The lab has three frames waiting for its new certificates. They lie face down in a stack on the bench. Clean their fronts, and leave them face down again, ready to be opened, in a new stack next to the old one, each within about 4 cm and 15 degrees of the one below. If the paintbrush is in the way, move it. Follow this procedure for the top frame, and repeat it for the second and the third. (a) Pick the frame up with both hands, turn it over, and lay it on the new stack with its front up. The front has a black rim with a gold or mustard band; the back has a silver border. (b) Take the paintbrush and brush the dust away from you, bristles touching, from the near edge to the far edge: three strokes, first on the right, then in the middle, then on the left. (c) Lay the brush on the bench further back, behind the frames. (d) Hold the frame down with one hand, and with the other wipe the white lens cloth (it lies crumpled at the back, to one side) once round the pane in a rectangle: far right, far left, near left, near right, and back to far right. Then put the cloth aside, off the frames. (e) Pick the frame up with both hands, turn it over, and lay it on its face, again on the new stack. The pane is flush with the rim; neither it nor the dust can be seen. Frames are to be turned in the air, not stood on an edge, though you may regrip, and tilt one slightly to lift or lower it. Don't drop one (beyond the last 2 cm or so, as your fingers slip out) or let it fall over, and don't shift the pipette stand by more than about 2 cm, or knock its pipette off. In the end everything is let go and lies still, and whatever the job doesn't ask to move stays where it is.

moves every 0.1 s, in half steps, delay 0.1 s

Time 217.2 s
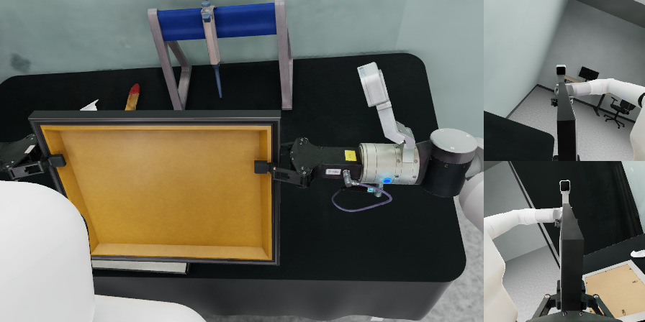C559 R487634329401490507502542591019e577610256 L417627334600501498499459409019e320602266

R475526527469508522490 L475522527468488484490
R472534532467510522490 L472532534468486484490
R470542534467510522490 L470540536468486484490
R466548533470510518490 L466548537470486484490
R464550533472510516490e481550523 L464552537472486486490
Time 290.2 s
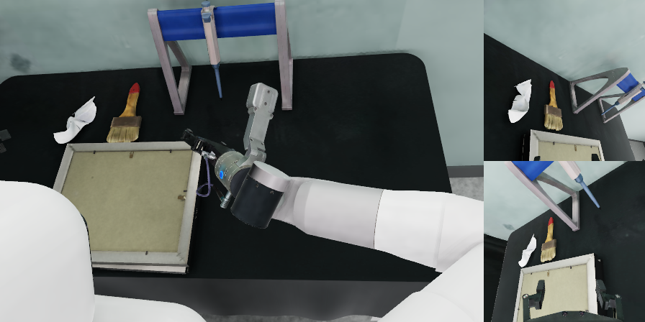C559 R458672366455551574574568498068e560625288 L350672375561546565566426490068e320600266

hold
hold
hold
hold
hold
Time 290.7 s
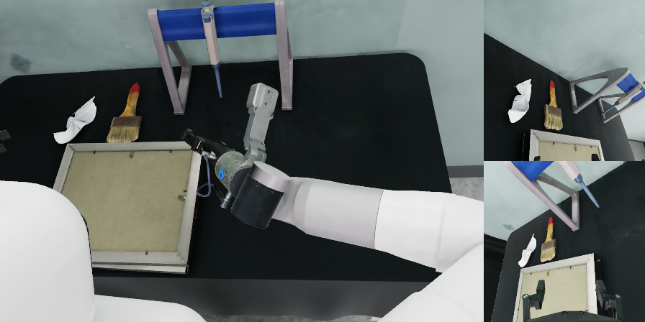C559 R458672366456551574574568498068e560625288 L350672375561546565566426491068e320600266

hold
hold
hold
hold
hold
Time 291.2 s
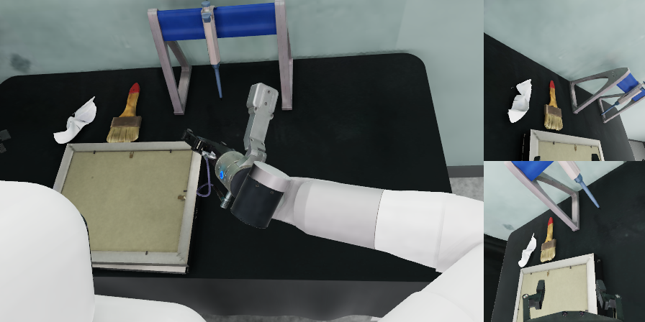C559 R458672366456551574574568498068e560625288 L350672375561546565566426491068e320600266

done
